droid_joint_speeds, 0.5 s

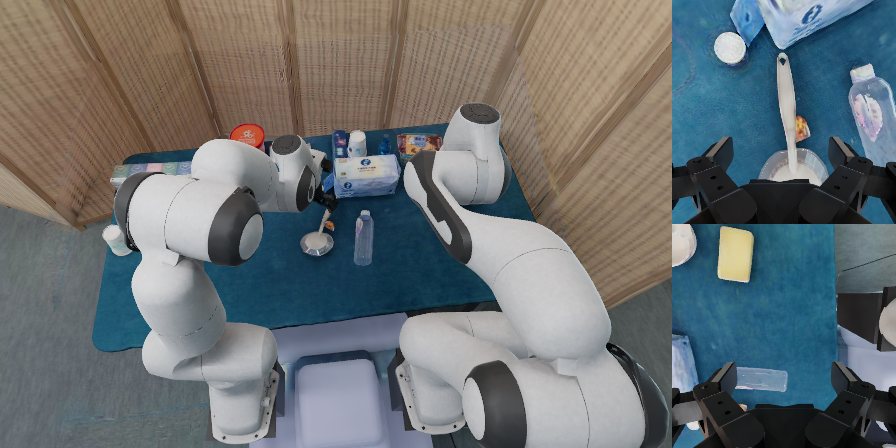R joints -1 -41 -1 -154 0 113 45, 325 -257 309, -1 1 -100, -100 2 1, 85. L joints -5 9 -18 -142 -14 159 -28, 474 41 118, 10 -19 -98, -45 -89 13, 85. Camera -186 15 1154, 50 -2 -87, -4 -100 0

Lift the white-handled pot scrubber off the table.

[0.00, 0.00, 0.00, 0.00, 0.00, 0.00, 0.00, 0.00, -0.04, 0.04, 0.03, 0.02, 0.02, 0.05, -0.08, 0.00]
